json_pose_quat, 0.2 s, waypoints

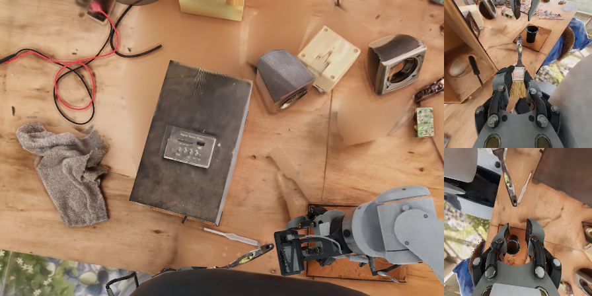R 225 -116 150, -17 50 -85, 95 32 0, 33. L 126 39 125, 55 -75 -35, -81 -59 0, 18. Camera 207 21 1054, 17 3 -98, 16 -99 0
{"right": {"position": [0.225, -0.116, 0.150], "rotation": [0.223, -0.559, -0.782, -0.161], "gripper": 0.033}, "left": {"position": [0.126, 0.039, 0.125], "rotation": [0.258, 0.734, -0.370, 0.507], "gripper": 0.018}}

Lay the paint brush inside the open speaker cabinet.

{"right": {"position": [0.223, -0.115, 0.150], "rotation": [0.225, -0.557, -0.783, -0.159], "gripper": 0.034}, "left": {"position": [0.126, 0.041, 0.125], "rotation": [0.257, 0.735, -0.370, 0.507], "gripper": 0.000}}
